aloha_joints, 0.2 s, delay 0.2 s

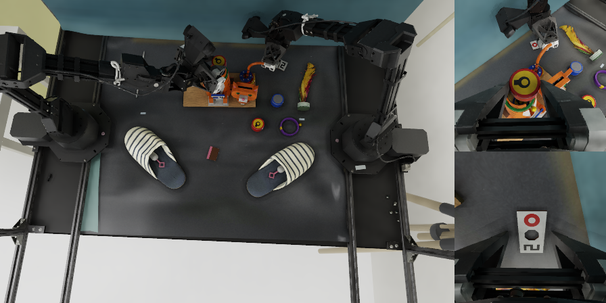R joints -45 25 10 -2 60 -20, 296 -186 12, -4 -9 -100, 91 -42 0, 57. L joints 8 1 24 65 34 -86, 167 15 200, 59 -57 -57, -68 -73 3, 41. Camera -269 -23 943, 23 0 -97, 4 -100 1
[0.137, 0.015, 0.426, 1.135, 0.595, -1.507, 0.63, -0.789, 0.434, 0.173, -0.041, 1.047, -0.342, 0.88]

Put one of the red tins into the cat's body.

[0.158, 0.037, 0.450, 1.157, 0.575, -1.522, 0.45, -0.793, 0.440, 0.175, -0.044, 1.046, -0.339, 0.89]
